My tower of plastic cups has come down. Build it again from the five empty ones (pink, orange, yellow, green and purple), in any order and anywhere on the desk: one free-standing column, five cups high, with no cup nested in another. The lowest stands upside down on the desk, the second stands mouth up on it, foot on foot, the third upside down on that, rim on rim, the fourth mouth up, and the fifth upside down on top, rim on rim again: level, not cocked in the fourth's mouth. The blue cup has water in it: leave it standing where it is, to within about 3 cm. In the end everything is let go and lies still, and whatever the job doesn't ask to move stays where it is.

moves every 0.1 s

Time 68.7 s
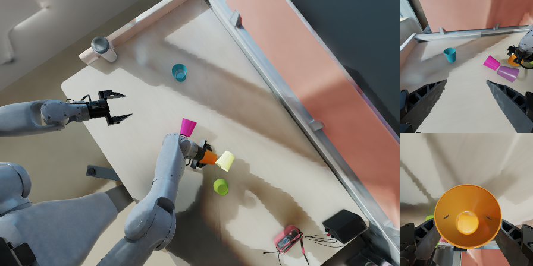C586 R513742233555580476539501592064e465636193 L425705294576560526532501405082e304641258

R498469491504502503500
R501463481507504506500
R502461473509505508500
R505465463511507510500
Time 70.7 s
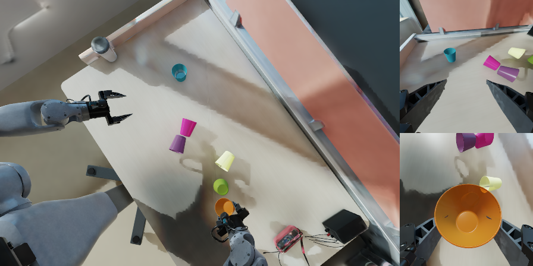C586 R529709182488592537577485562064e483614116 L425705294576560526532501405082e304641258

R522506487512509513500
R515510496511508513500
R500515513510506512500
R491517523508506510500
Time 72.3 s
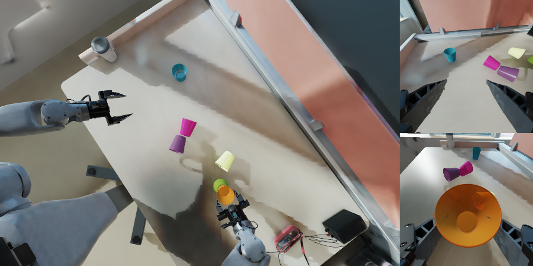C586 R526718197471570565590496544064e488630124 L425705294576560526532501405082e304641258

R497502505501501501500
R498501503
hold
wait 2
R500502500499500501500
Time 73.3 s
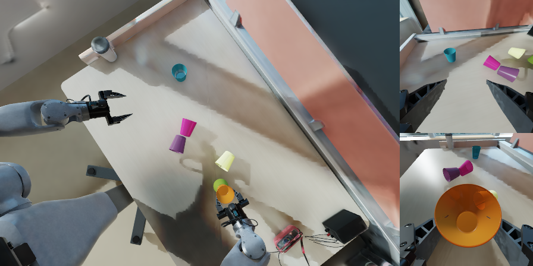C586 R526720197470570565590500543064e488632126 L425705294576560526532501405082e304641258

R500504500
R500503500
hold
R500501500
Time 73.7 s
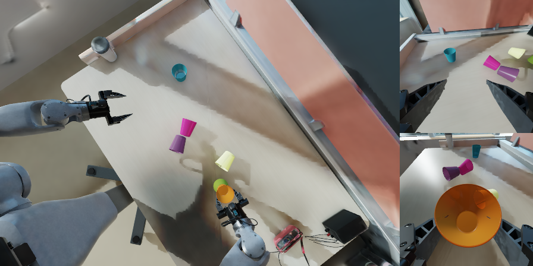C586 R526721197469570564590500543064e488633127 L425705294576560526532501405082e304641258

R500501500499499500520
R500500500499499500520
R500500501500500500513
hold
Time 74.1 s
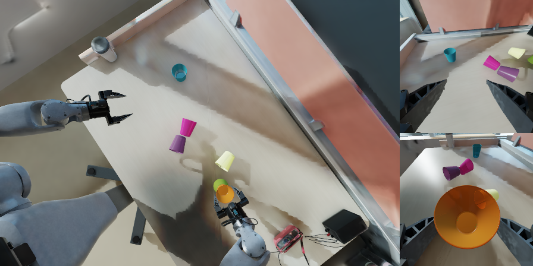C586 R526721197469570564590500543082e488633128 L425705294576560526532501405082e304641258

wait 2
R503500494
R506499488
R512498477
R516497470
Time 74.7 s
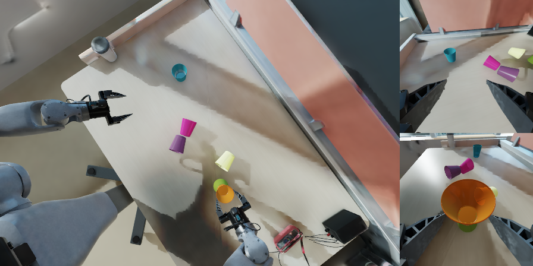C586 R528720191468570564590501544082e488634126 L425705294576560526532501405082e304641258

R514498475
R511499474499501500500
R509498469498501500500
R508499474
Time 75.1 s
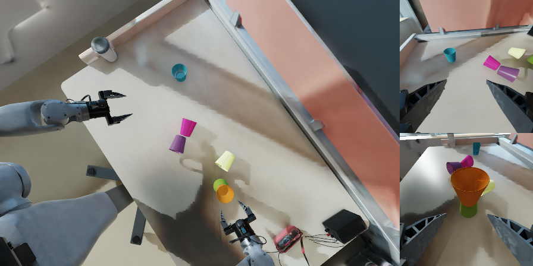C586 R532719180469571563590501543082e487634123 L425705294576560526532501405082e304641258

R493499483497504500500
R479500486494506500500
R469497494494507500500
R467496504495507499500
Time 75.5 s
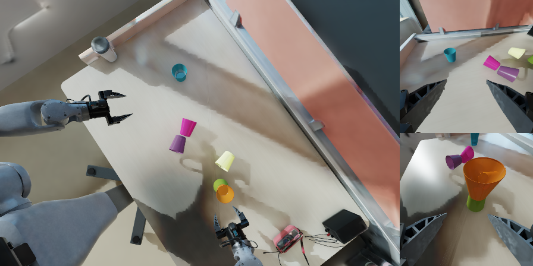C586 R524721176475577558594505534082e483627112 L425705294576560526532501405082e304641258

R464496509496506499500
R477496506498503500500
R477497507498503500500
R472500510494506499500
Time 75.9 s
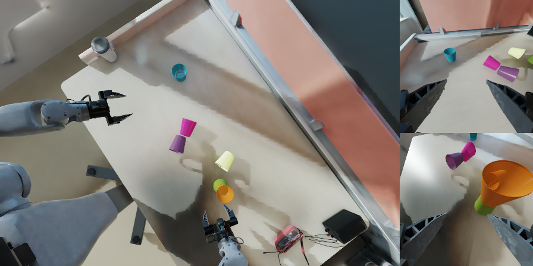C586 R513721179480581555596506526082e479623103 L425705294576560526532501405082e304641258

R464499513494506500500
R476498510497503500500
R478499512497504500500
R474502516494507499500
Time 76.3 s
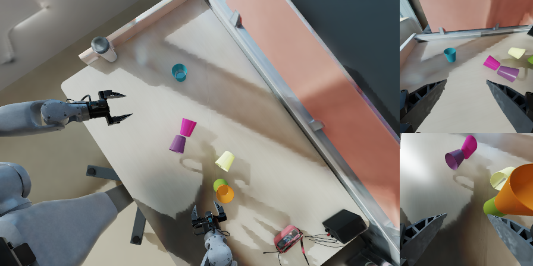C586 R503721184485585550598507517082e476622100 L425705294576560526532501405082e304641258

R467501520493506500500
R478499514496503500500
R481499518496503499500
R479501524494506499500
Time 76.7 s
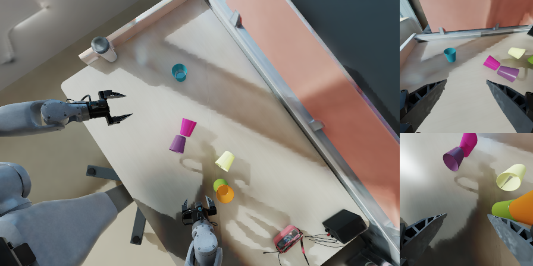C586 R494722191490589544599508507082e478622102 L425705294576560526532501405082e304641258

R472501528493505500500
R481502518495502500500
R484502521496502500500
R485503527494506499500
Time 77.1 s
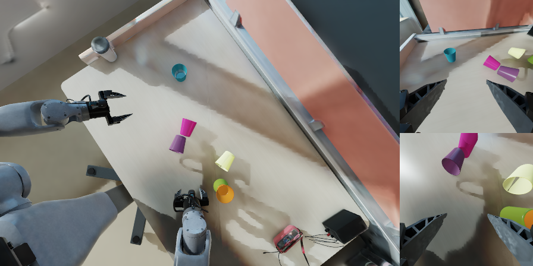C586 R489722199493592539600508500082e482621109 L425705294576560526532501405082e304641258

R480503533493504499500
R484503522495501500500
R489502524496502500500
R492503530494505499500
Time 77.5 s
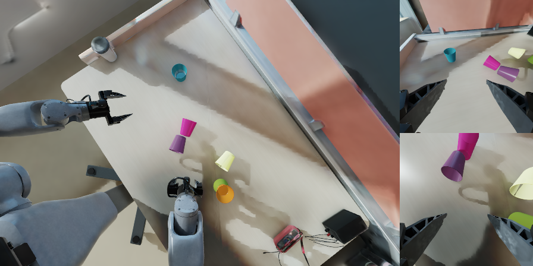C586 R483723211496595530599507490082e487621124 L425705294576560526532501405082e304641258

R489502537494504499500
R491502525496502499500
R493502525496502499500e501494538
R495503531494505500500e499493548
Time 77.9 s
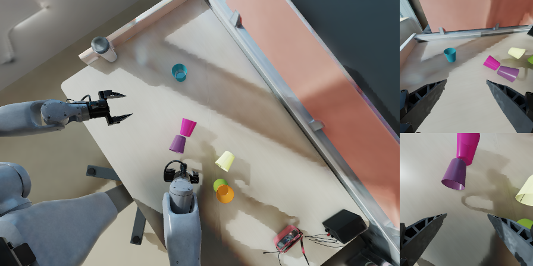C586 R480724222497597523598507483082e489621140 L425705294576560526532501405082e304641258

R496501539494504498500
R496500527496502498500
R494503526496502499500
R495505531495504499500
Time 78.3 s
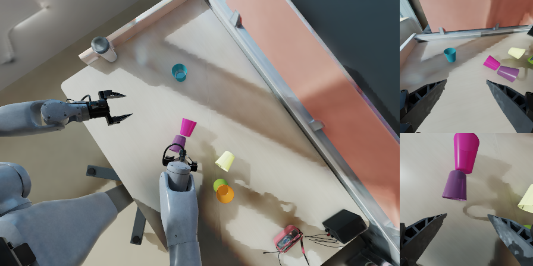C586 R480724232499599517597505477082e488620154 L425705294576560526532501405082e304641258

R493504536495504499500e485499547
R494503525497502499500e487496535
R497504519497501498500
R496505517497503499500
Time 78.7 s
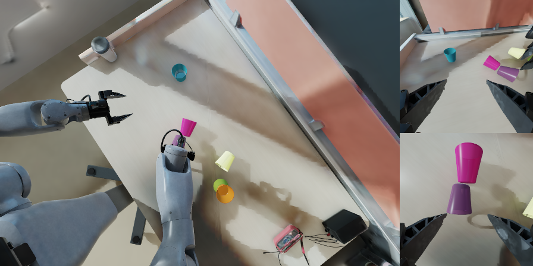C586 R478726244501599511596502471082e483621170 L425705294576560526532501405082e304641258

R494505516497502499500
R494504513498501500500
R496503511498501500500e489497518
R498503508e490494515
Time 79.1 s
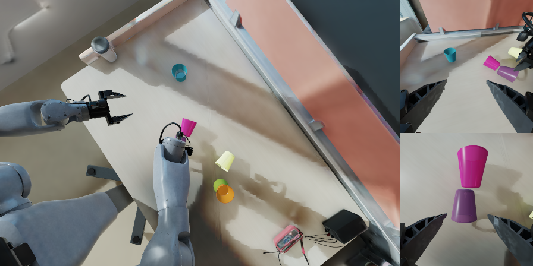C586 R476728249500600508595502469082e479622177 L425705294576560526532501405082e304641258

R499502506499500498500
R498502505
R498502504499501499500
R498503504
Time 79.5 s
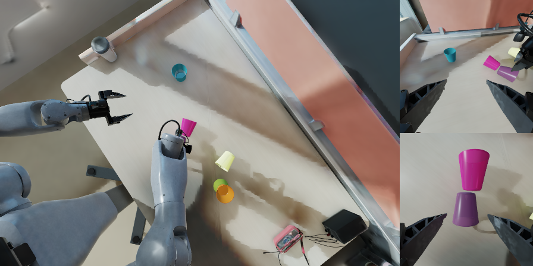C586 R475728251502600507595501467082e477621180 L425705294576560526532501405082e304641258

R498504504499501500500
R498504502e492496510
R499502501e494494508
R502499501
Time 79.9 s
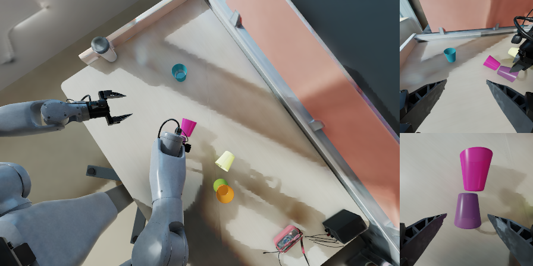C586 R474729252501600506594501467082e475621182 L425705294576560526532501405082e304641258

R501499501
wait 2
R501505500
R501510501
R500518500
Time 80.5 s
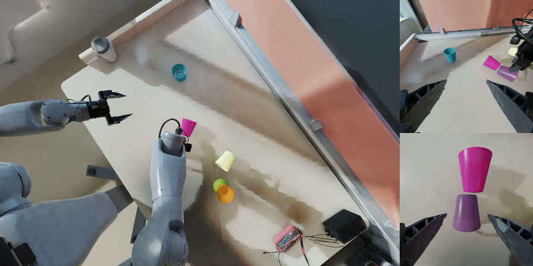C586 R475731252502600507594500467082e475622183 L425705294576560526532501405082e304641258

R499521500499500500500
R498517499e494508508
R498514500e494505508
R500512501
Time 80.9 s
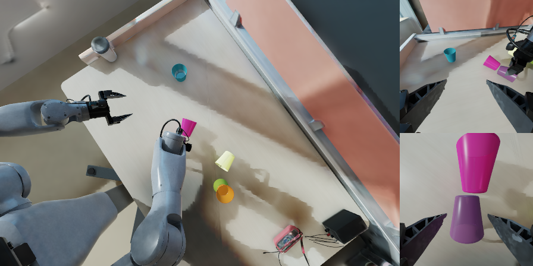C586 R475738252502600506594500467082e473626186 L425705294576560526532501405082e304641258

R500511501
R499510500
R499508500
R499507500
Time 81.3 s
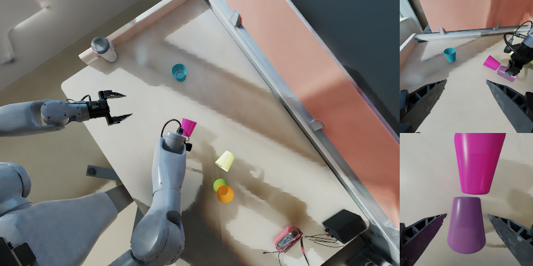C586 R475741253502600506594500467082e472628187 L425705294576560526532501405082e304641258

R499507500
R499507499
R499507499e496500505
R499504500e496498505
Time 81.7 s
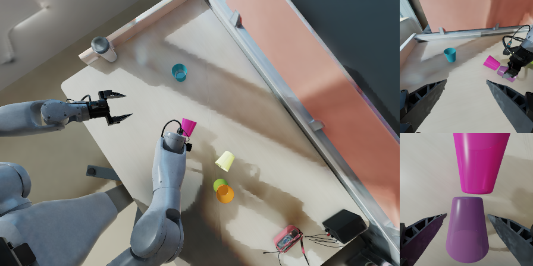C586 R474744252502600506594500466082e472629188 L425705294576560526532501405082e304641258

R500501500500499499494
R500500501500500499494
R500500500500500500488
R500500500500500500488
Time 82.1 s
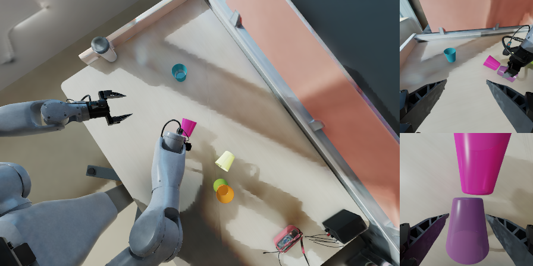C586 R474744253502600506594500467070e471629188 L425705294576560526532501405082e304641258

R500500499500500500488
R500500499500500500488
R500500500500500500488
R501500500500500500494
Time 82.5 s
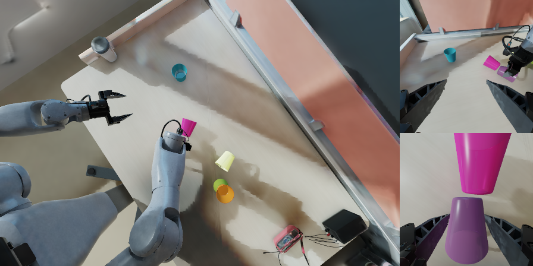C586 R474744253502600506594500467063e471629188 L425705294576560526532501405082e304641258

R500500500500500500494
R500500500500500500494
R500500500500500500504
R500494500
R500487500
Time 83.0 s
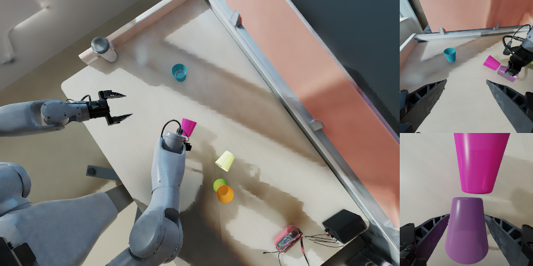C586 R474742252502600506594500467063e472627187 L425705294576560526532501405082e304641258

R503476496503500499500
R505470492505500498500
R510466483509500497500
R514465477513499496500
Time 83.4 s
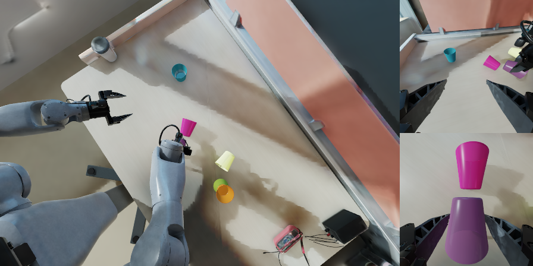C586 R476733249505599513594499467063e476618181 L425705294576560526532501405082e304641258

R516471471514500496500
R516477470514501496500
R512484474511500498500
R513484474512500498500
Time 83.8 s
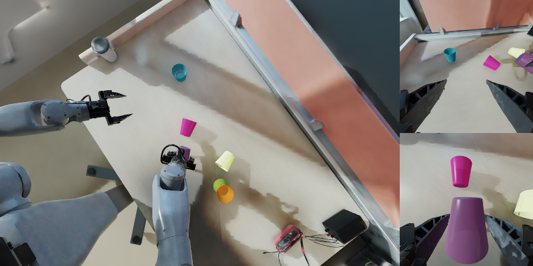C586 R482723238512593535595500469063e483607161 L425705294576560526532501405082e304641258

R515482473514501496500
R512485474511501497500
R512484475511501497500
R513482473514501497500
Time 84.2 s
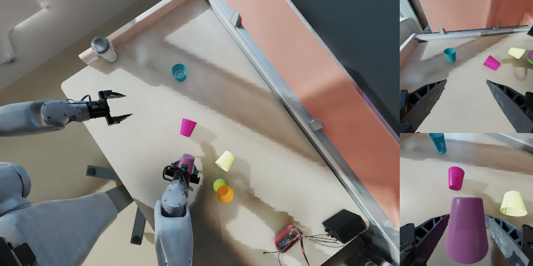C586 R486717230516586549595499469063e485604145 L425705294576560526532501405082e304641258

R512485475512501498500
R512485475511501498500
R514482474514501496500
R513485475512501497500e492509449
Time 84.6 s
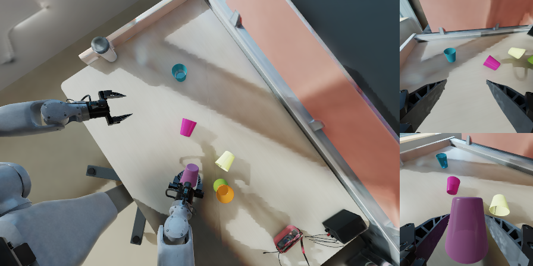C586 R491710218521573566595500470064e483605124 L425705294576560526532501405082e304641258

R512485475512501498500e488512447
R515482474514501497500
R513485476512502498500
R514483476513502497500
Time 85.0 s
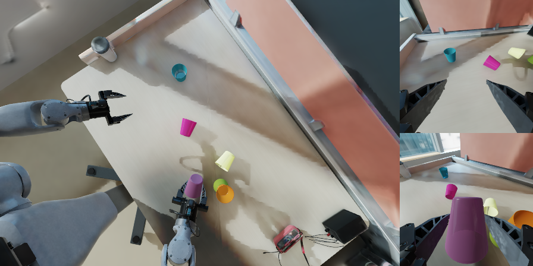C586 R495704208523559577596500471064e477609105 L425705294576560526532501405082e304641258

R515481474515501496500
R515484477512502497500
R516482478512502497500
R516479475515501496500e484499482
